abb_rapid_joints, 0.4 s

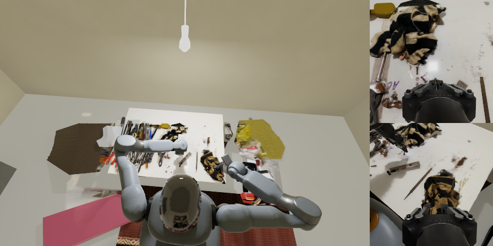R joints 43 6 -100 132 91 -41 17, 377 -210 135, 40 30 -87, 59 -81 0, 24. L joints -22 -64 81 -96 -148 8 -63, 517 48 43, 34 0 -94, 0 -100 0, 4. Camera -120 -14 1376, 56 3 -83, 8 -100 1
T_ROB_R: MoveAbsJ [43.4,6.1,-99.8,132.0,90.9,-41.4,16.9], vmax, fine, tool0;
T_ROB_R: g_MoveTo 24.0;
T_ROB_L: MoveAbsJ [-21.5,-63.7,81.1,-96.4,-147.8,7.6,-63.0], vmax, fine, tool0;
T_ROB_L: g_MoveTo 3.5;

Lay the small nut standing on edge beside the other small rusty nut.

T_ROB_R: g_MoveTo 24.4;
T_ROB_L: MoveAbsJ [-21.1,-62.6,80.4,-99.0,-147.4,6.6,-64.5], vmax, fine, tool0;
T_ROB_L: g_MoveTo 0.0;
